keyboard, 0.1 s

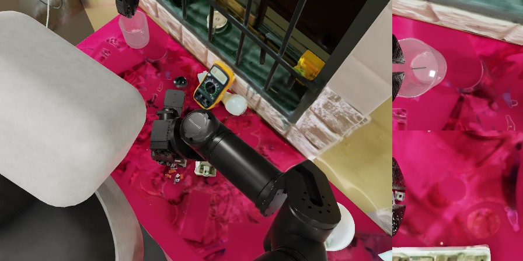R -63 926 243, 1 100 0, 99 -1 -12, 18. L -190 813 664, 0 100 0, -54 0 -84, 8. Camera 939, 0 94 35, 100 0 0

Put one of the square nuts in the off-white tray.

R> x3
